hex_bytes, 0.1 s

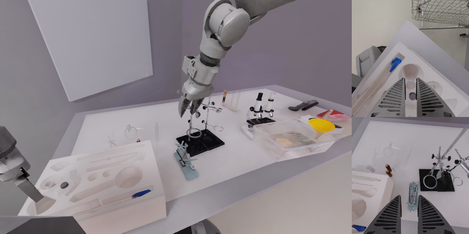R 44 274 515, -19 90 40, 89 -1 45, 44. L -438 427 263, 4 100 4, -86 1 52, 27. Base. Camera 636, 0 50 87, 100 0 0

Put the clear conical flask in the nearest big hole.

800800800800800800A118018078B57FA7FD80BD28800800800
